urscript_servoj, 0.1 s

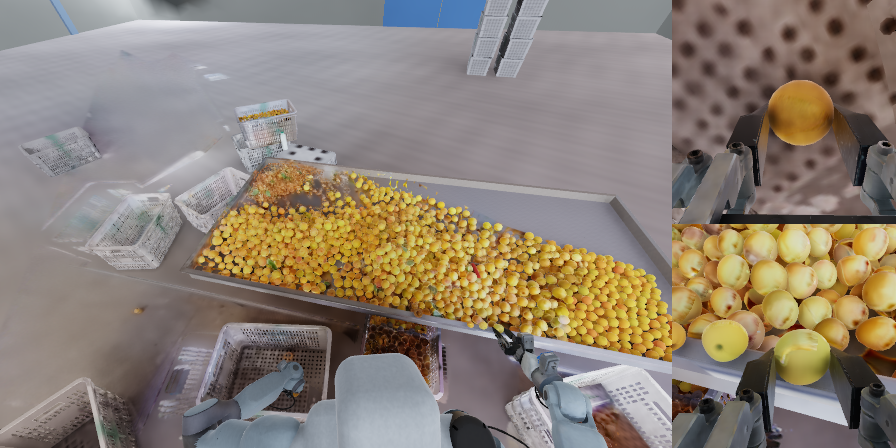R joints -135 50 94 113 62 -17 -26, 335 -564 469, 89 3 -46, 3 -100 0, 33. L joints 41 -37 43 -94 -129 -3 -58, 266 283 28, 2 9 -100, 64 -76 -6, 38. Camera -50 67 1504, 70 -2 -72, -6 -100 -2
servoj([-2.3549, 0.8650, 1.6486, 1.9705, 1.0787, -0.2940, -0.4526]) # right
rq_move(171) # right
servoj([0.7179, -0.6417, 0.7548, -1.6409, -2.2598, -0.0462, -1.0115]) # left
rq_move(158) # left

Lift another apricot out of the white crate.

servoj([-2.3547, 0.8650, 1.6480, 1.9705, 1.0775, -0.2940, -0.4525]) # right
rq_move(182) # right
servoj([0.7170, -0.6409, 0.7552, -1.6451, -2.2599, -0.0493, -1.0162]) # left
rq_move(179) # left
